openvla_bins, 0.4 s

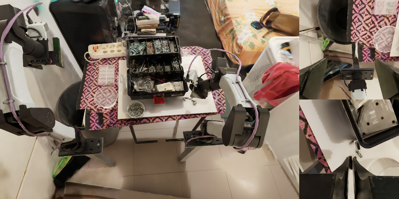R 218 -23 869, -60 18 78, 32 -84 44, 6. L -402 -140 692, -2 0 100, 100 -6 2, 87. Camera 836, -1 -46 -89

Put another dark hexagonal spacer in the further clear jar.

139 89 136 127 140 144 0 128 128 128 128 128 128 255
